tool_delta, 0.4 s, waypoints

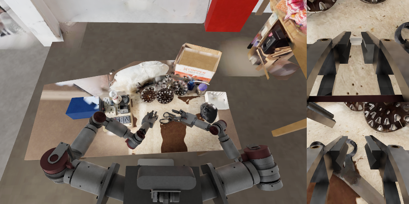R 153 1131 429, -66 54 52, 62 0 78, 27. L 15 1162 442, 25 69 67, 94 -1 -34, 16. Camera 1191, 1 91 42, 100 -1 0

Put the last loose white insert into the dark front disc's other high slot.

R500500500500500500501 L482484485498516502498
